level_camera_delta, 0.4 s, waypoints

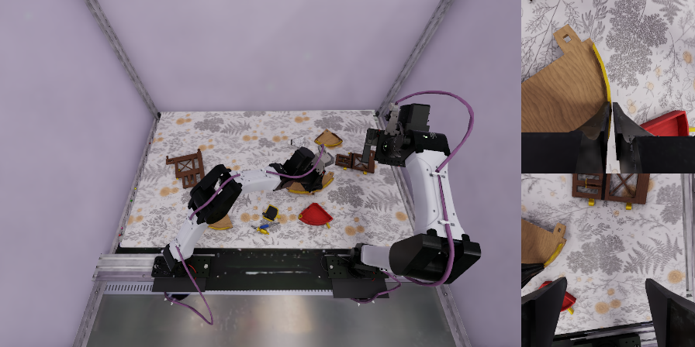R 374 625 421, 11 82 56, 98 0 -20, 83. L 222 794 413, 83 53 17, 36 -27 -89, 4. Camera 858, -2 86 51, 100 2 0

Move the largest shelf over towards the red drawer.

R500500500500500500500 L505497501503500498496
